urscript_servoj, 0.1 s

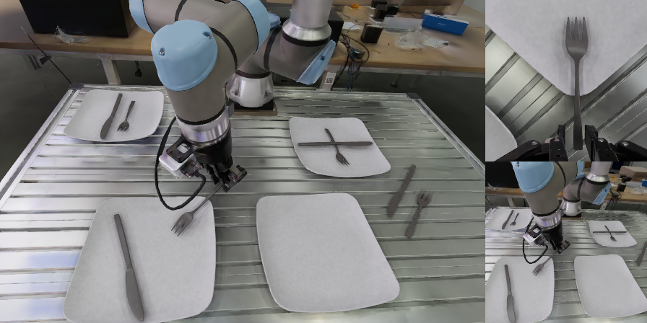R joints 54 -84 129 -122 -86 189, 382 -93 51, -15 17 -97, -70 -71 -1, 26. Camera 748 -104 483, -70 10 -71, 6 100 7
servoj([0.9458, -1.4714, 2.2447, -2.1361, -1.5079, 3.3027])
rq_move(179)

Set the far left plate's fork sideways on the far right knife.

servoj([0.8018, -1.5189, 2.3372, -2.2005, -1.3194, 3.1765])
rq_move(180)
